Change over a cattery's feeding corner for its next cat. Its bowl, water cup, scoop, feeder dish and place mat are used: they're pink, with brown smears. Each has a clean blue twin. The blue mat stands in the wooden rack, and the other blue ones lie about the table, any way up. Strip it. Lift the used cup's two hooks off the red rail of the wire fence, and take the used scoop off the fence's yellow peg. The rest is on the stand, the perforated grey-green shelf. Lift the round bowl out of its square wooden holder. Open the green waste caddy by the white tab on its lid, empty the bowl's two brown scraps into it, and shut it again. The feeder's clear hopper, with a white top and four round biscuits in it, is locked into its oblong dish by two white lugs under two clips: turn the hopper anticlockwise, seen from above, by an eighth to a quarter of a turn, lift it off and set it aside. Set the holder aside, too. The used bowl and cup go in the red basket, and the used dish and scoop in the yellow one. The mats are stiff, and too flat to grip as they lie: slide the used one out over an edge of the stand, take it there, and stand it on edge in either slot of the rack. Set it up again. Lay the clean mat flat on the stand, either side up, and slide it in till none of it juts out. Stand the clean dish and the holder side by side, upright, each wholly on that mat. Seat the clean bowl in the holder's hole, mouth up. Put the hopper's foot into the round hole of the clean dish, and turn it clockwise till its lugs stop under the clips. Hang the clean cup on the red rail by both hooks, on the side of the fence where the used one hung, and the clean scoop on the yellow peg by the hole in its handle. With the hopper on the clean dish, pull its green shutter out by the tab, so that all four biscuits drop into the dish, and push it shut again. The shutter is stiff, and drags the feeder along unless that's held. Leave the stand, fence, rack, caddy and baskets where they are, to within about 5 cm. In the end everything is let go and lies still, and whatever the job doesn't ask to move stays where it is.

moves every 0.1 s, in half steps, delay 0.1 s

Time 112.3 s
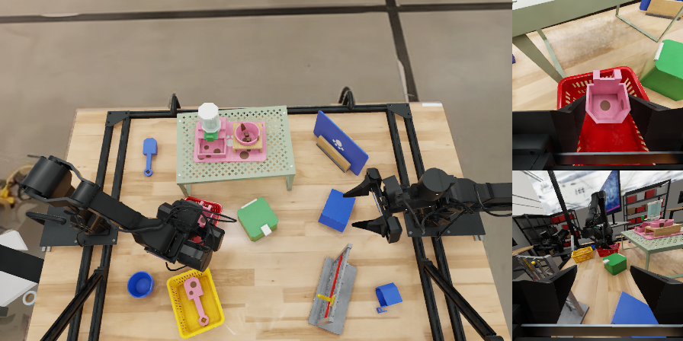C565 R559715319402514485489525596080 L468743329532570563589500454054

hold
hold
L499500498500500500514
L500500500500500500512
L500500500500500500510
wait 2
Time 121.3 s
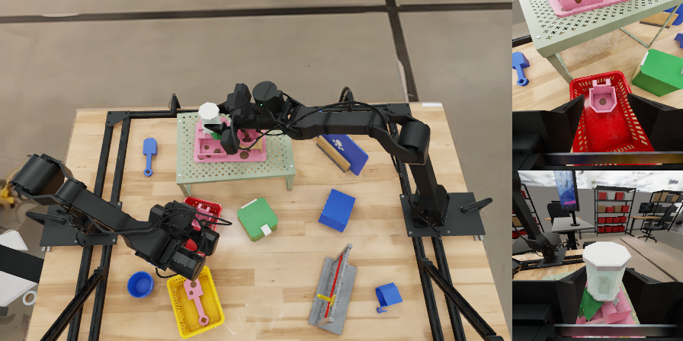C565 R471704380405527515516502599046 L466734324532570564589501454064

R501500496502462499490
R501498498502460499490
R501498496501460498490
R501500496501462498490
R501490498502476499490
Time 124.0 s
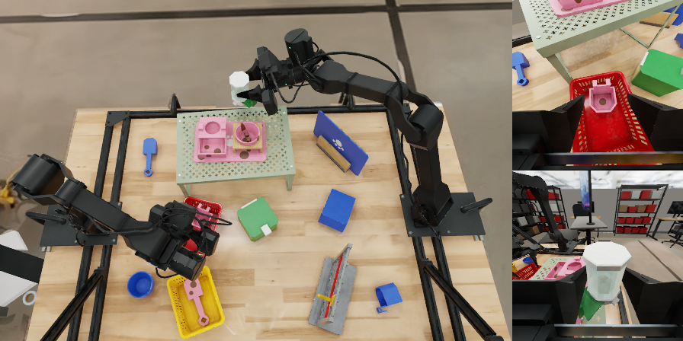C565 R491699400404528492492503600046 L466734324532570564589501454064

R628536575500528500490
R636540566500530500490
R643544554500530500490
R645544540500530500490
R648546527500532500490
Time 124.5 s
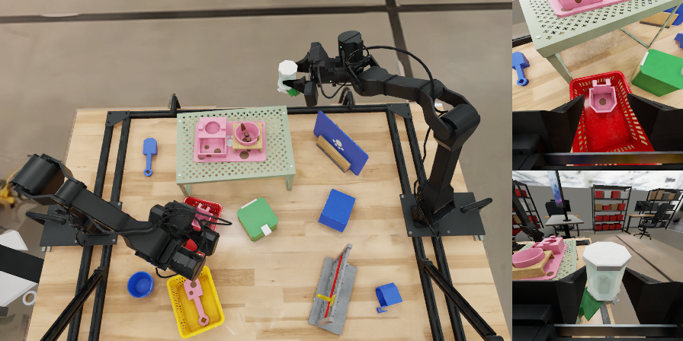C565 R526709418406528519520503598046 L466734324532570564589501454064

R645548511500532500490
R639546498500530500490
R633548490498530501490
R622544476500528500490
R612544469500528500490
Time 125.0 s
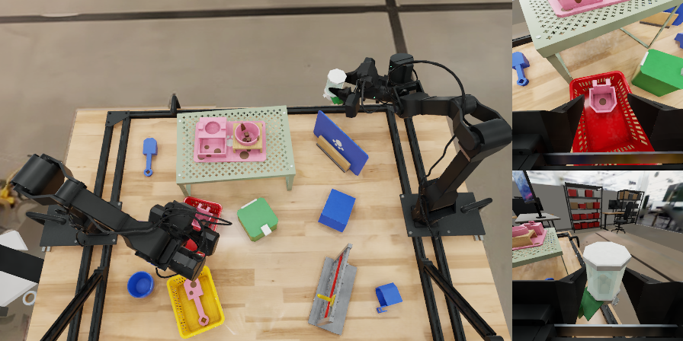C565 R561720419414528543545503589046 L466734324532570564589501454064

R599540462500526500490
R588538459500524500490
R575534459500522500490
R561530459500518500490
R547526463500516500490
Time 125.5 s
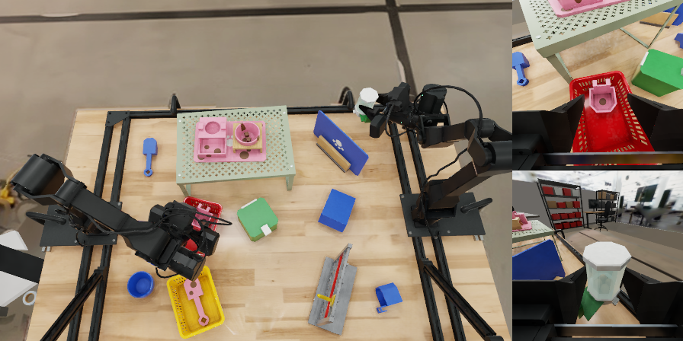C565 R583728409425528560563503577046 L466734324532570564589501454064

R539520470500514500490
R527514478500510500490
R515508487
R507502494
R502500499
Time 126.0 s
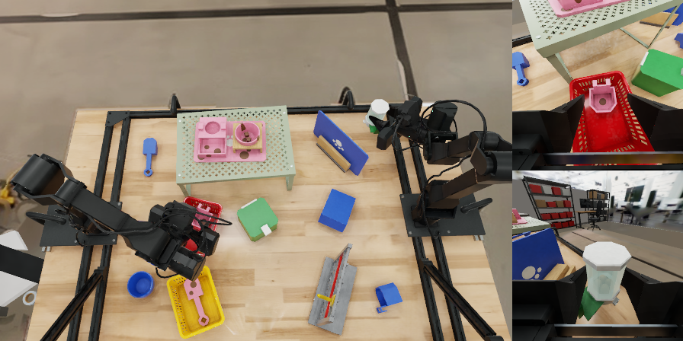C565 R590732404430528566569503572046 L466734324532570564589501454064

hold
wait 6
R500510500503500503490
R499520498506500505490
R501516496505500503490
R499514498503500503490
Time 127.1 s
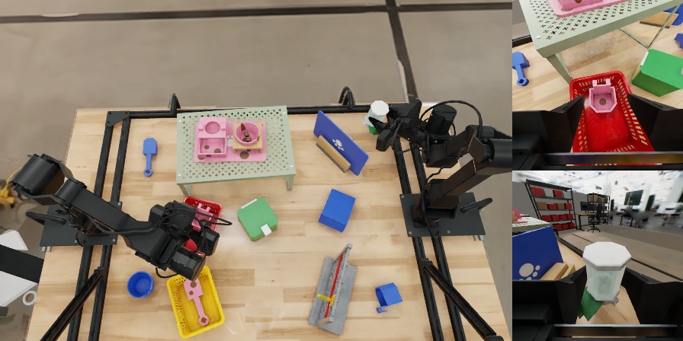C565 R590734404430525567569501572046 L466734324532570564589501454064

R499520498503500503490
R501520498
R499516498502500501490
R499514498
R500510500
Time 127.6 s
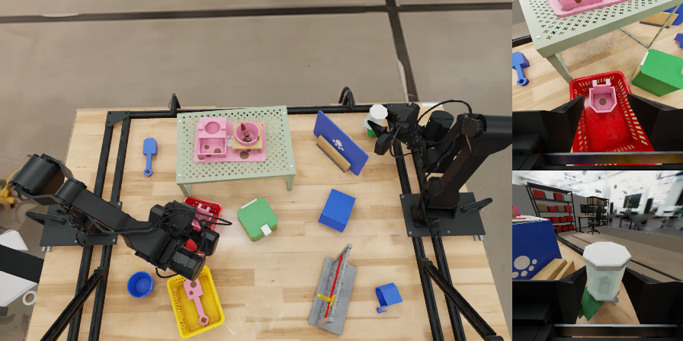C565 R590738403430522568570501572046 L466734324532570564589501454064

R500512500
R499514498
R499510498
R500510500
R500512500
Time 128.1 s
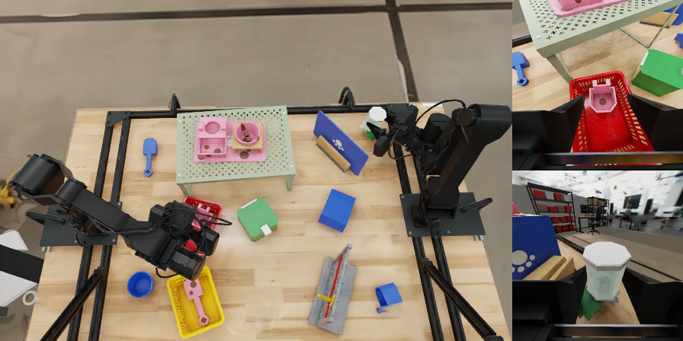C565 R590740403430522568570501572046 L466734324532570564589501454064

R502510499
R502508499
R500508500
R498510499
R500510500
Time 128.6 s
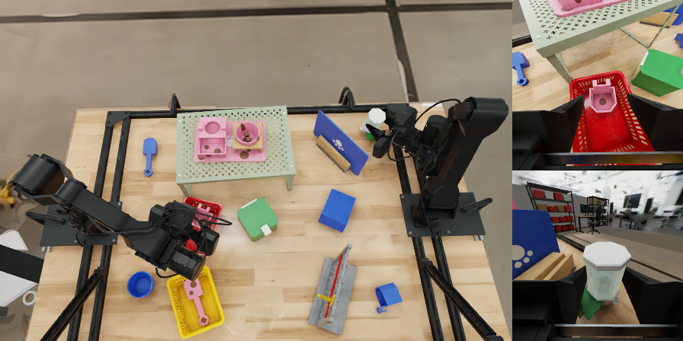C565 R590743403430522568570501572046 L466734324532570564589501454064

R499510498
R500510500
R500508500
R499504498
hold
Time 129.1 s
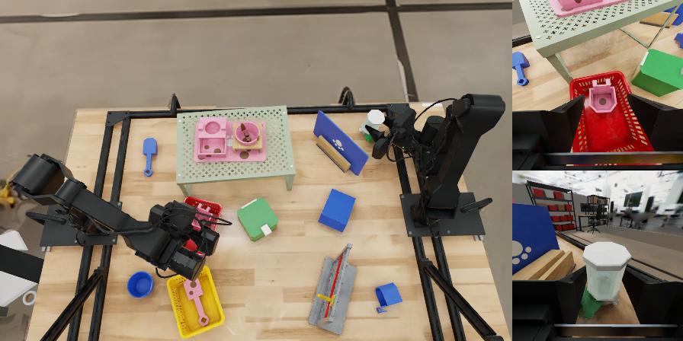C565 R590744403430523567569502572046 L466734324532570564589501454064

hold
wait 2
R499502498500500500516
R499500498500500500516
R500500500500500500514
hold
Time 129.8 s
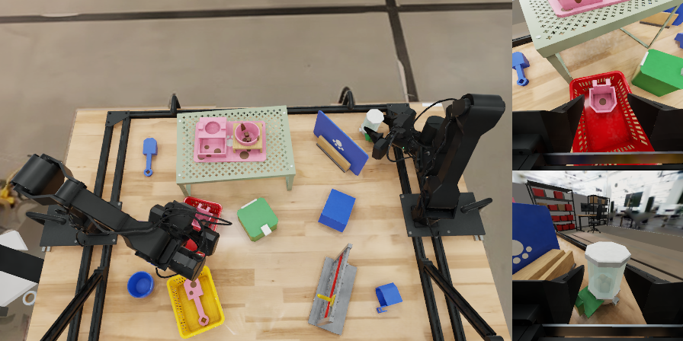C565 R590744403429523567569502572058 L466734324532570564589501454064

hold
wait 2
R505484494
R511468488502500501500
R518450482
R521440479
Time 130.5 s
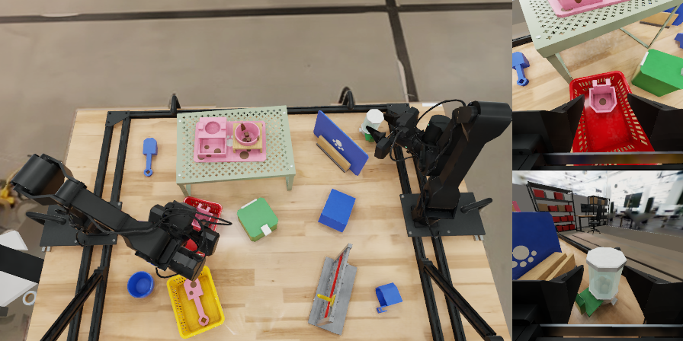C565 R592740402429522568569501572060 L466734324532570564589501454064

R517446478
R514458483
R508474491
R503490497
hold
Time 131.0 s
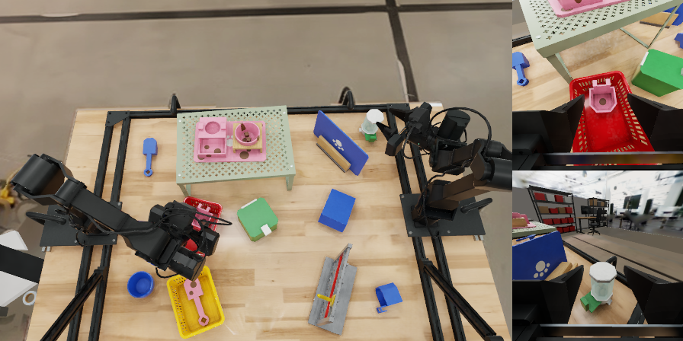C565 R595730398429522567569502572060 L466734324532570564589501454064

hold
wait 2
L504478513499504496500
L504456528501506496500
L503432547502512491493
L503418560501516489493
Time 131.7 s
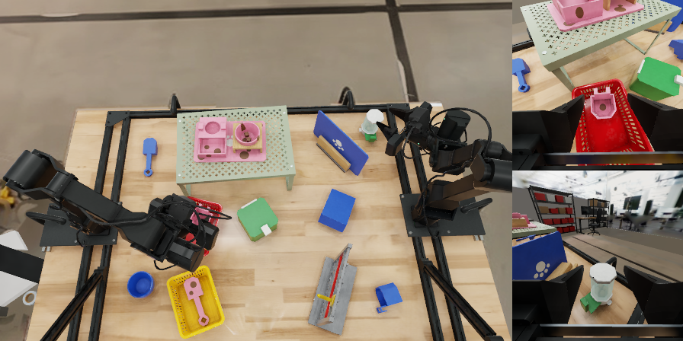C565 R595730398429521567569501572060 L467728328536569562588498452063

L502414570501518489490
L499418573501520489494
L495430574502526491490
L494438571502532491493
L496462551503530495491
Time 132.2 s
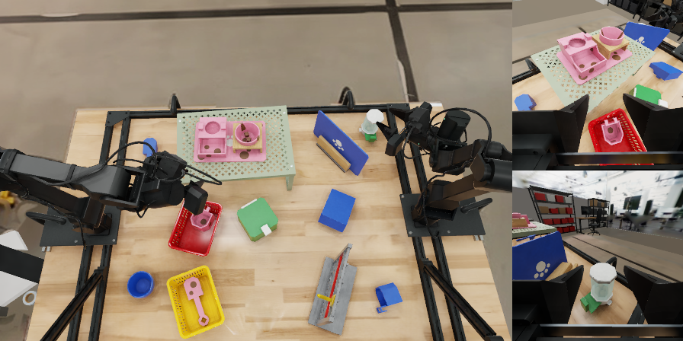C565 R595730398429521567569501572060 L467710343550566555579491439051

L499480534502526499494
L499490525500522500500
L499492517502514499500
L500496515502520501495
L501500518501526504495
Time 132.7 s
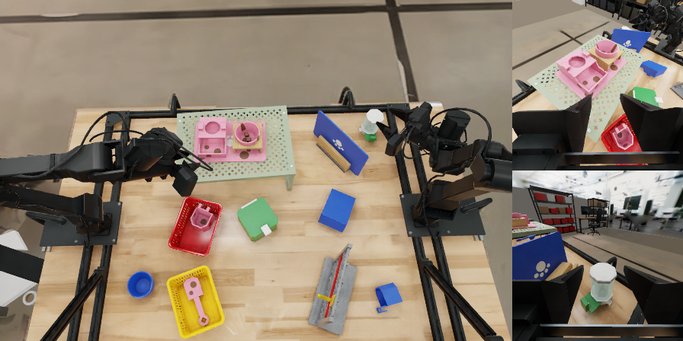C565 R595730398429521567569501572060 L466704353562565543564490424041

L503502516501524502500
L503504512501524502495
L502508514501528504495
L501508510501524504500
L502508508501522504500
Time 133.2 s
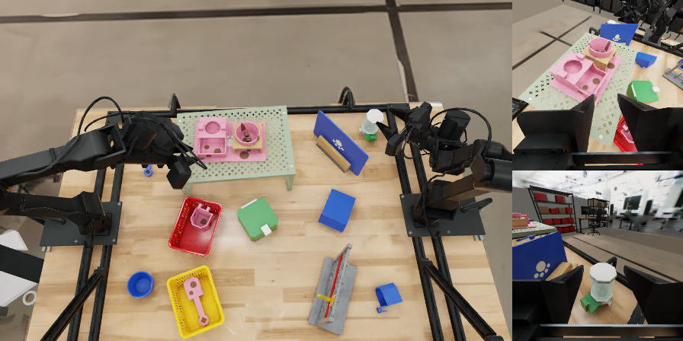C565 R595730398429521567569501572060 L466705356569567527545490411034

L502510508501522504500
L503510510503526503500
L504510507503524503493
L504510505503520503493
L504506505503518503500
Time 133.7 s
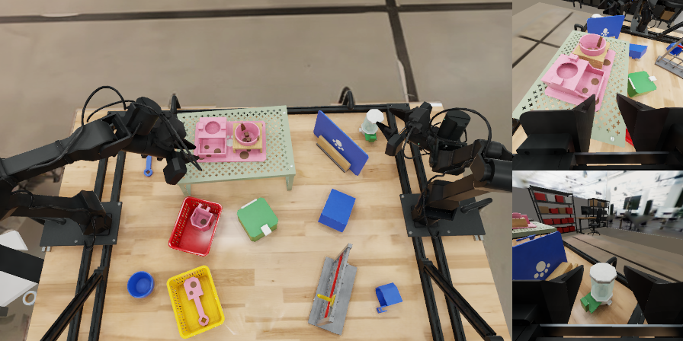C565 R595730398429521567569501572060 L466708358571569515528492404029

L502506508503518503500
L501506504502512501500
L503506503502510501500
L503508503505512503500
L504506505505516503500
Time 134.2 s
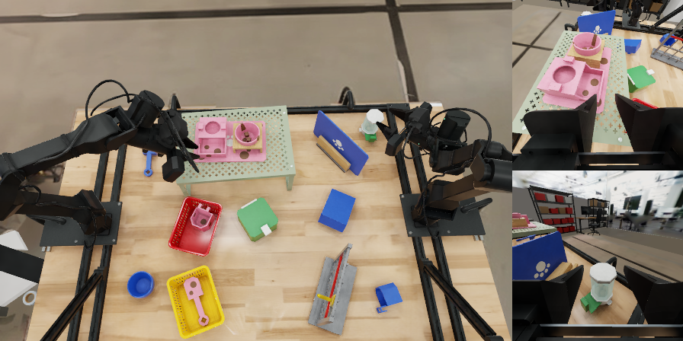C565 R595730398429521567569501572060 L467709359571570508518494402027

L504506505505516503500
L506504505504514501500
L506504505504514501500
L504504507506514500500
L504506507507514502500
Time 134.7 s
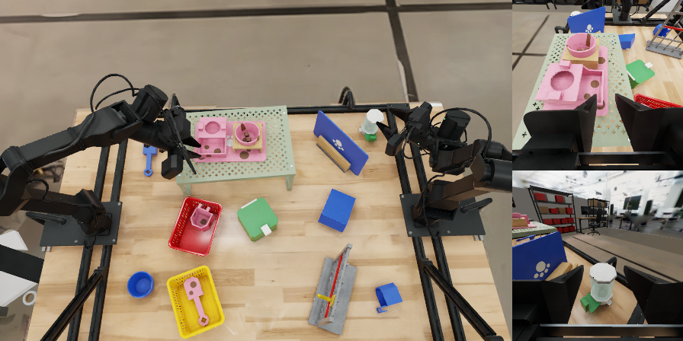C565 R595730398429521567569501572060 L468710360571571501504498400027

L503504503504508501500
hold
hold
hold
hold
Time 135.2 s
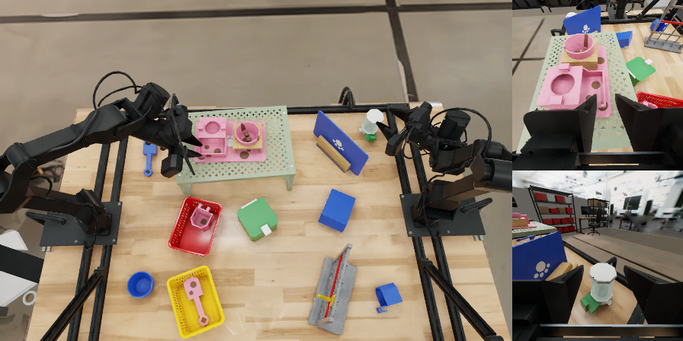C565 R595730398429521567569501572060 L468711361571571500499501400027

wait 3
L507506502
L515510500
L519516501
L521518500
L516514499
L517514501
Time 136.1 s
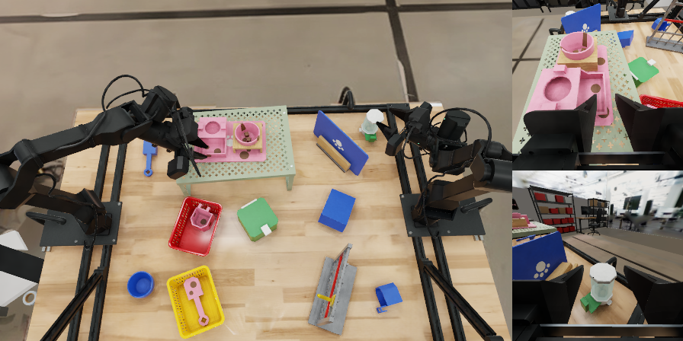C565 R595730398429521567569501572060 L472714361571571500499501400027

L519516501
L516516499
L513514500
L515514500
L511508501500500500473
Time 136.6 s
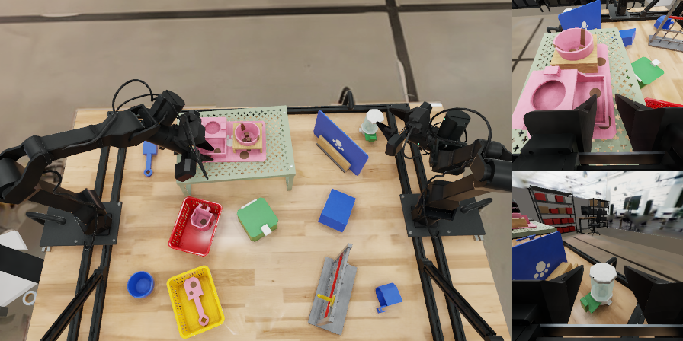C565 R595730398429521567569501572060 L475718361571571500499501400027

L502502501500500500473
L498500501500500500485
hold
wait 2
L500482500
L500466500
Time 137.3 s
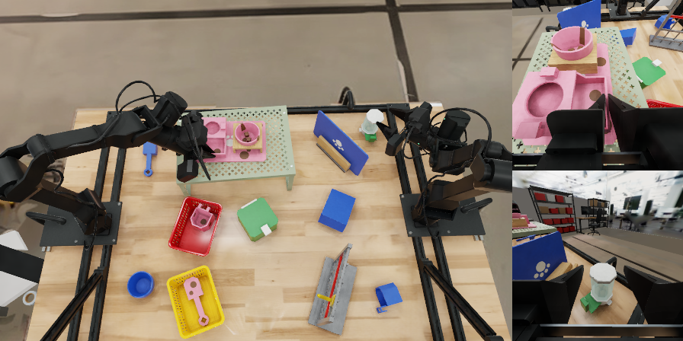C565 R595730398429521567569501572060 L476718361570571499499500400003

L498442499
L495428497
L476414488
L459410483
L451406477
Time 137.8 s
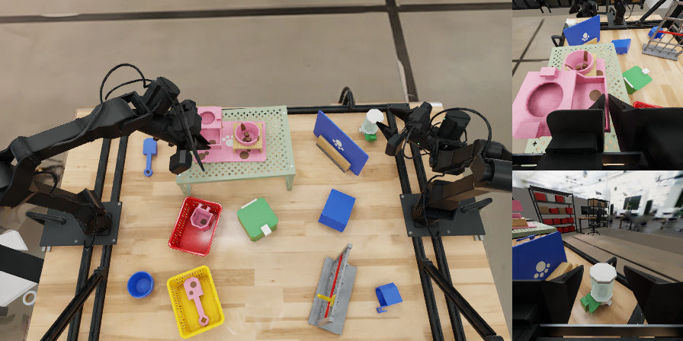C565 R595730398429521567569501572060 L473702359570571499499500400003

L448406474
L456420478
L464438484
L483468492
L493488498
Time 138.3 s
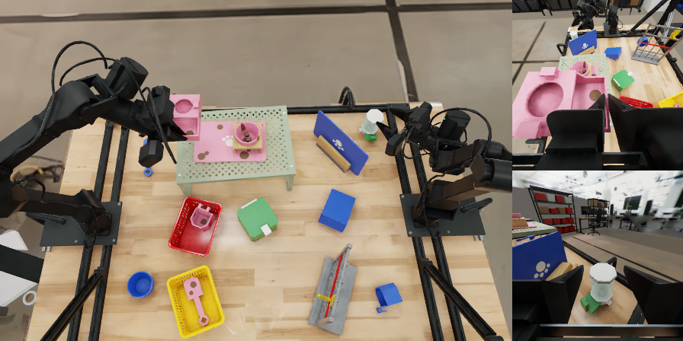C565 R595730398429521567569501572060 L463683354571571499499500400003

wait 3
L502500499
L509506495497498503497
L517516489494498508497
L526526482491496511497
L534536473489494514497
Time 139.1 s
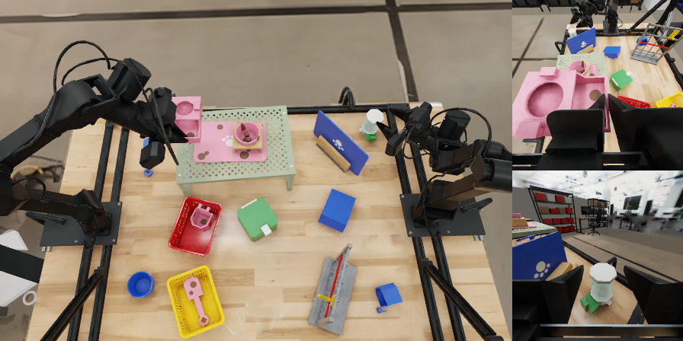C565 R595730398429521567569501572060 L465685353568573498499498400003

L542542465488492516497
L545548453489490520497
L546552445492488521497
L547558434494488521497
L547560426496486520497
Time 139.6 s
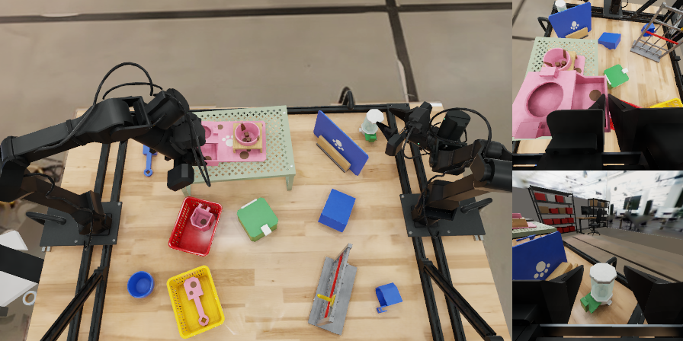C565 R595730398429521567569501572060 L476696342556583497508491401003

L545562414499486519497
L538564403503484516497
L531562395506484513497
L523562387509484508497
L513558383509486503497
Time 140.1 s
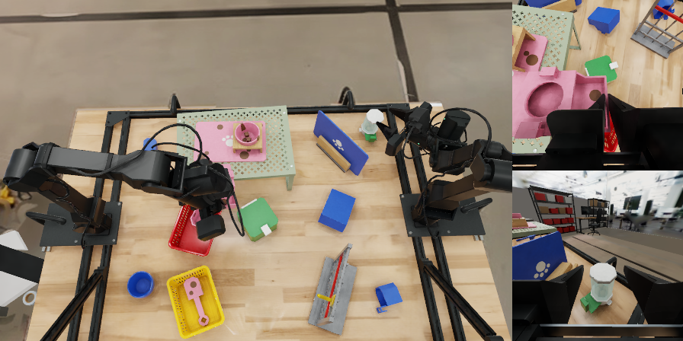C565 R595730398429521567569501572060 L485710321544590504520495402003

L504556380512486497497
L494552381510486493497
L484548382511488488497
L475542388510492485497
L469538395507494481497
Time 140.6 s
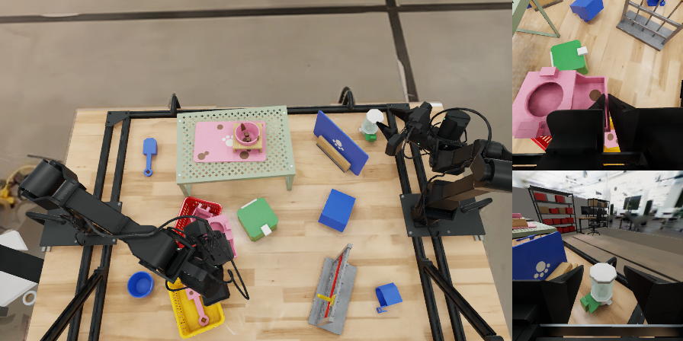C565 R595730398429521567569501572061 L485725289548586520531505405003

L464532400504496480497
L461528411503496480497
L462524421503496480497
L464518435501498481497
L469514451499500484497
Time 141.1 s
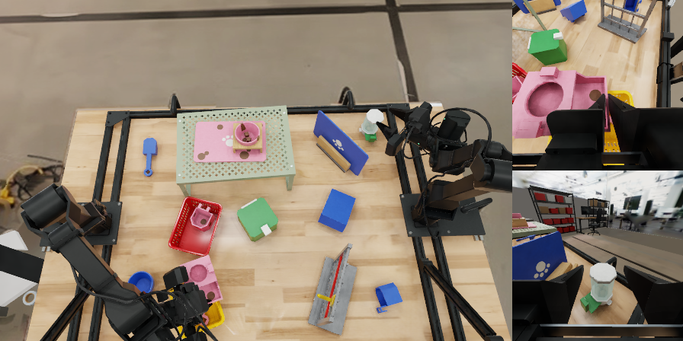C565 R595730398429521567569501572061 L476732266561575525533504406003

L475510464499500488497
L486506479
L496504493
hold
hold
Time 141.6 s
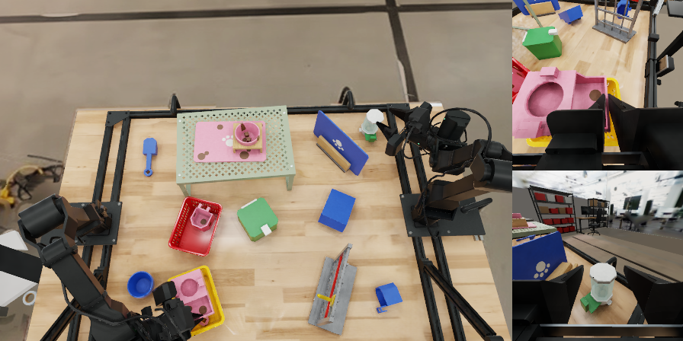C565 R595730398429521567569501572061 L472733260567571524534500406003

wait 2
L500502500
L499506498
L500510500
L500512500
L498510501
L500510500
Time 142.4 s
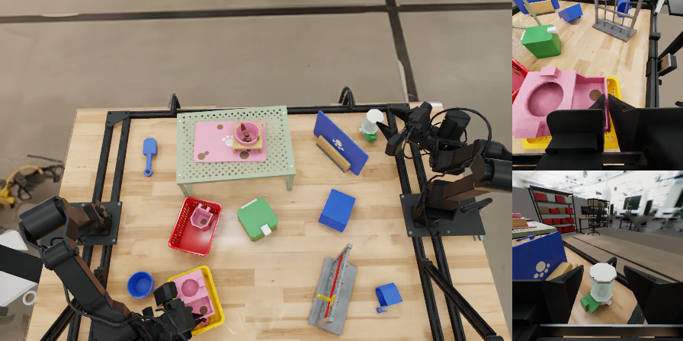C565 R595730398429521567569501572061 L472735260567571524534501406003

L500510500
L500510500
L498510499
L499510498
L499510498
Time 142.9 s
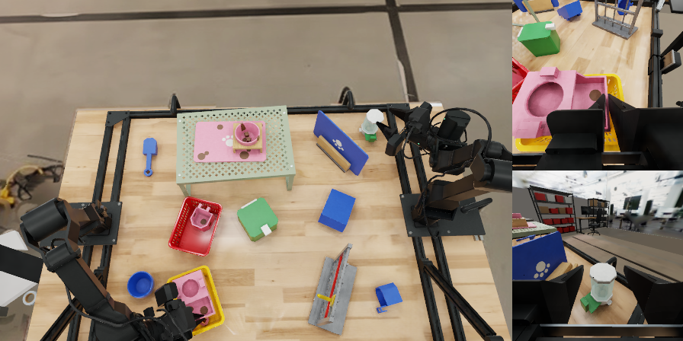C565 R595730398429521567569501572061 L472737260567571524534501406003

L499510498
L498508501
L500508500
L500510500
L499510498
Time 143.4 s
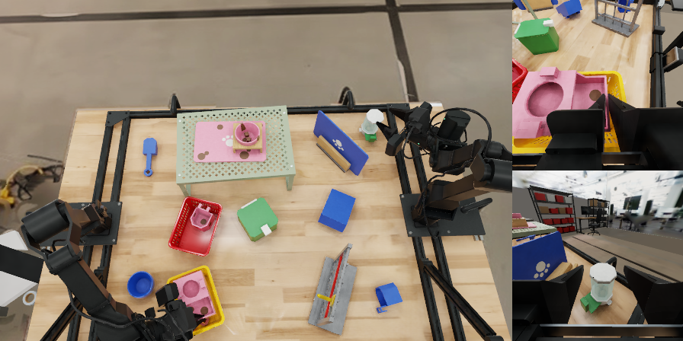C565 R595730398429521567569501572061 L472740260567571524534501406003

L498512501
L500510500
L500504500
hold
hold
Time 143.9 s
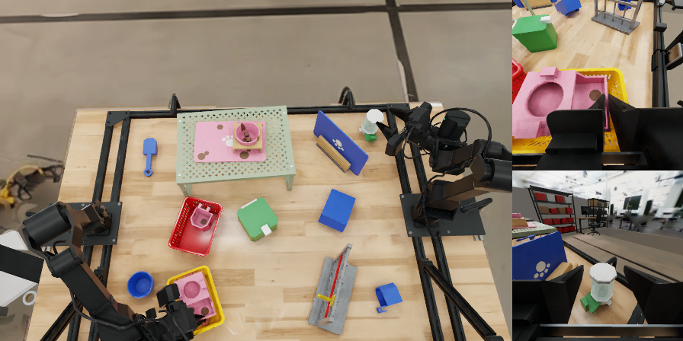C565 R595730398429521567569501572061 L472741260567571524534501406003

hold
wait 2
L500500500498500501516
L500500500500500500516
L499500498500500500513
hold
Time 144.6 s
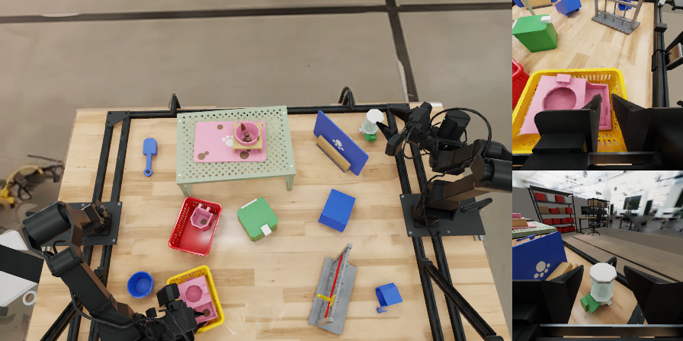C565 R595730398429521567569501572061 L472741260567571524534501406017

hold
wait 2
L491486498
L484470494
L479460494
L479458494
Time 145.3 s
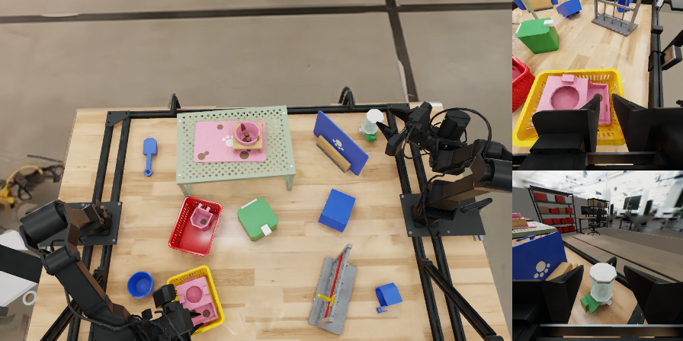C565 R595730398429521567569501572061 L470738259567571524533501406018

L488474495
L496490499
hold
hold
hold
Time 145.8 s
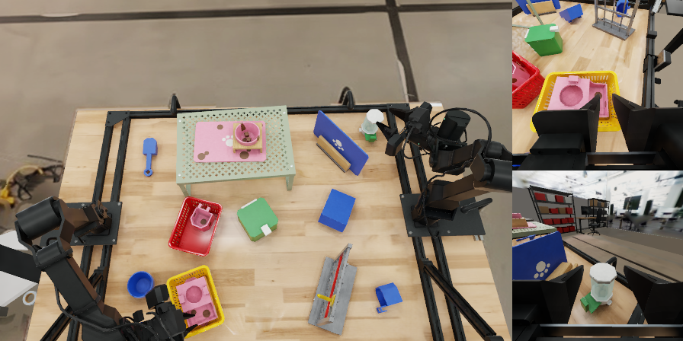C565 R595730398429521567569501572061 L468734258567570524533501406018

hold
L507500502500498500500
L524500510500490500500
L547500519500478500500
L568502532502466499500
L583504546501456498500
L592508565503450497500
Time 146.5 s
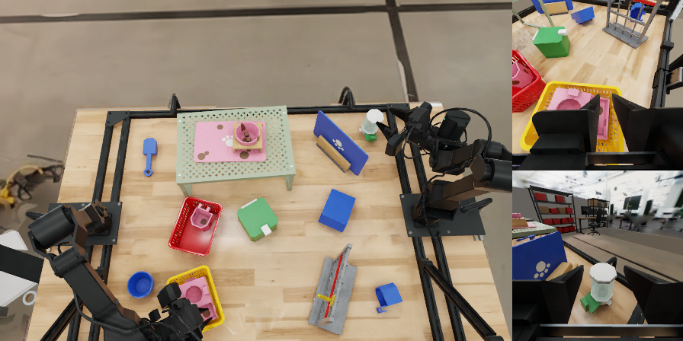C565 R595730398429521567569501572061 L479734263562570536549501413018

L599510579503448497500
L596514593505446496500
L591518602505444496500
L579522612505446496500
L565522614505450496500
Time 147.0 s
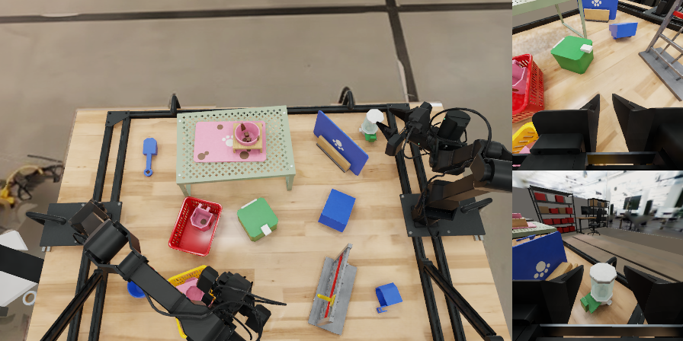C565 R595730398429521567569501572061 L502737286541566563583502444018

L550520604505456496500
L537518591505464496500
L523514570505474496500
L514510542503484497500
L506504515500494500500
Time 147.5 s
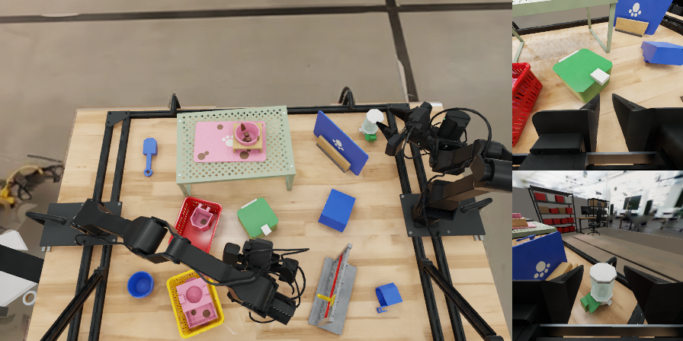C565 R595730398429521567569501572061 L512742309521561576596501473018

hold
hold
hold
hold
L500500500500500500482
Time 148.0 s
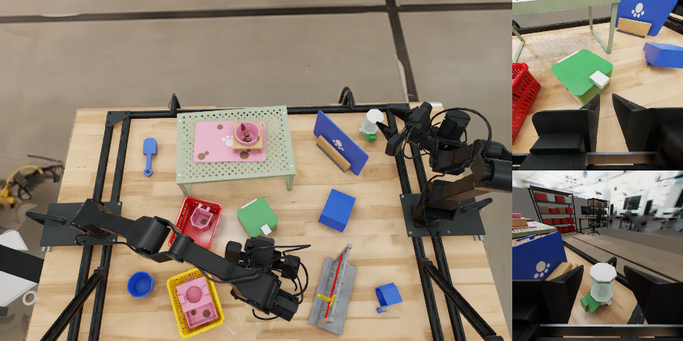C565 R595730398429521567569501572061 L513742310520561576597501474018

L498502501500500500482
L500500500500500500491
hold
hold
hold
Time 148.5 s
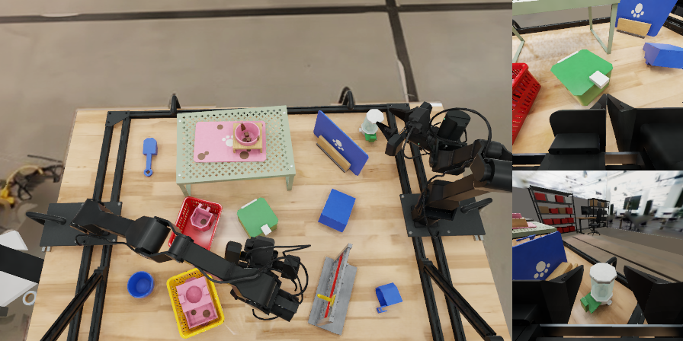C565 R595730398429521567569501572061 L513742310520561576597501474000

L500508508
L504514513
L506518521
L507518523
L505512517
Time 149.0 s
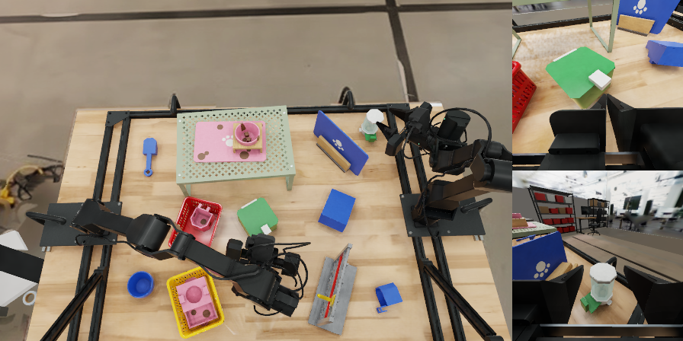C565 R595730398429521567569501572061 L513745313520562576597501474000

L504494513
L501478512
L499456511
L495444510
L491436513
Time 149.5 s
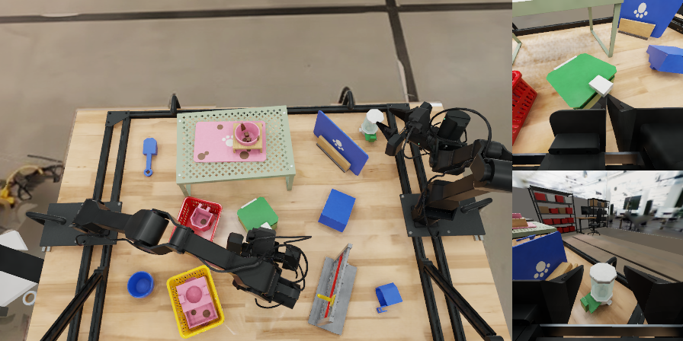C565 R595730398429521567569501572061 L514741316520562576597501474000

L491438517
L488444522
L485444527
L481450533
L479454535
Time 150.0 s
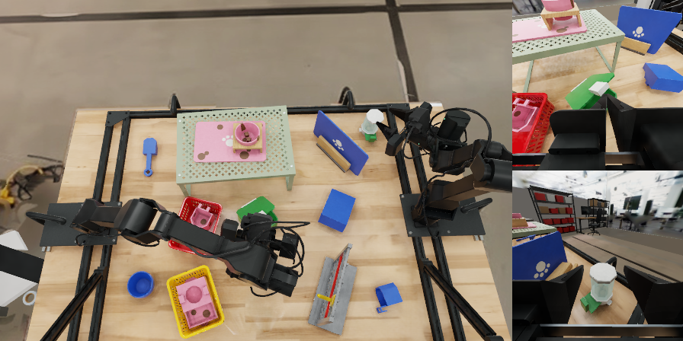C565 R595730398429521567569501572061 L511728320520562576597501474000

L482468532
L485478525
L487486520
L491486517
L492488515
